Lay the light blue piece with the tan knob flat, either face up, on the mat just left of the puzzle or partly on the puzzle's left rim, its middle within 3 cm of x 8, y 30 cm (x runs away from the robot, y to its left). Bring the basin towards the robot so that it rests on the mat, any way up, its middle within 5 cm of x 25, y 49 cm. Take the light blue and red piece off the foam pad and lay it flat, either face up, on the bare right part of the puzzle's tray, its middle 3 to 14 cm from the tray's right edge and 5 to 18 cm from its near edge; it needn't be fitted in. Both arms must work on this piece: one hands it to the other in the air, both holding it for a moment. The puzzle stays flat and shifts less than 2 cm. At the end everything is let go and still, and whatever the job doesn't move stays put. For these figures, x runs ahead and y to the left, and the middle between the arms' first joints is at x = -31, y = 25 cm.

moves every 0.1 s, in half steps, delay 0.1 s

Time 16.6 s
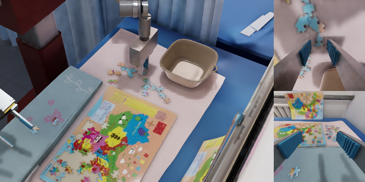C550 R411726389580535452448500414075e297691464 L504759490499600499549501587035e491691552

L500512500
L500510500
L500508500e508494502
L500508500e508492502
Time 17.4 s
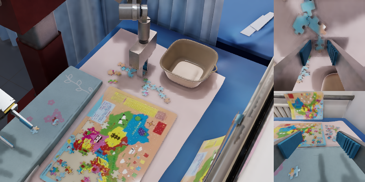C550 R411726389580535452448500414075e297691464 L503762490499600500548501588034e492691552

L502502499500502500479
L501504502502500499491
L498498501500500500495
L498500501500502500495
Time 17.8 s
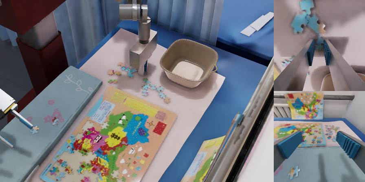C550 R411726389580535452448500414075e297691464 L504762490499600500548500588019e492690552

L500502500500500500495
L500490500500500500505
L500478500
L498474501
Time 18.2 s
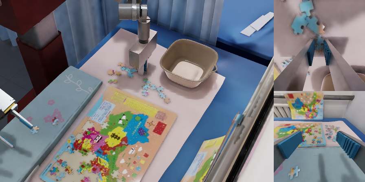C550 R411726389580535452448500414075e297691464 L503761490499600500549500587019e492690552

L500474500
L500486500
hold
hold
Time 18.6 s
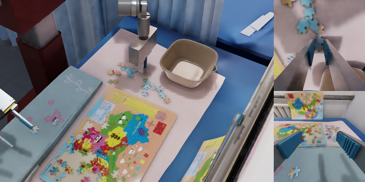C550 R411726389580535452448500414075e297691464 L503757490499600500549500587019e493689552

hold
L492500491
L484498482
L482498478
L483498480500502500500
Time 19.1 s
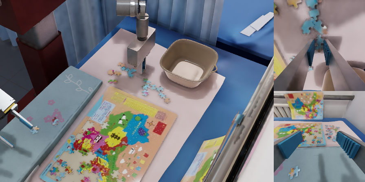C550 R411726389580535452448500414075e297691464 L502757488499600500549500587019e492689550

L482498478
L483500480
L483500480500502500500
L482498478e498484485
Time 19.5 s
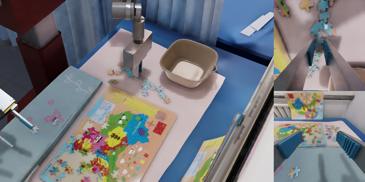C550 R411726389580535452448500414075e297691464 L498757484499600500549500587019e490687546

L482498478e501482486
L484498482500502500500
L482498478
L483498480500502500500
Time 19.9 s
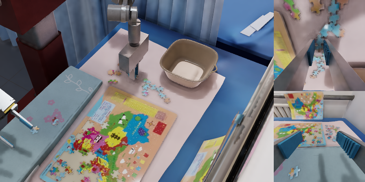C550 R411726389580535452448500414075e297691464 L494757479499600500550500587019e488684542

L483500480
L482502478499502498500
L481502481
L485508483e496484486
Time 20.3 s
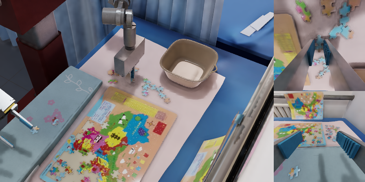C550 R411726389580535452448500414075e297691464 L490757475499600500551501586019e485683538

L489512486500502500500e496482486
L491512489
L491512489
L494512494
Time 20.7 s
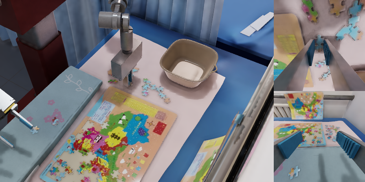C550 R411726389580535452448500414075e297691464 L489759472500600500551501586019e484681536

L496512498
L500508500
L500506500e509488499
L500506500e511486498
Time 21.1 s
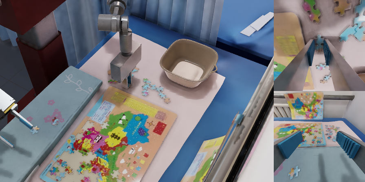C550 R411726389580535452448500414075e297691464 L488761471499600500552501586019e482681535

L503504501500502500514
L500502500500502500512
hold
hold
